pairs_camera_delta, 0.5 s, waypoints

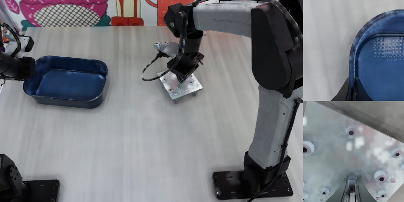R 98 -74 740, -3 54 84, 65 -63 42, 9. L -387 -88 734, 5 9 99, 100 6 -6, 4. Camera 636, 3 -53 -85

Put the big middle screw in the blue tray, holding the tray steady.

R: position x=-3 y=-16 z=-14 rotation rx=-0.6 ry=+0.4 rz=-0.3 grip=-9 | L: position x=+0 y=+0 z=+0 grip=-4
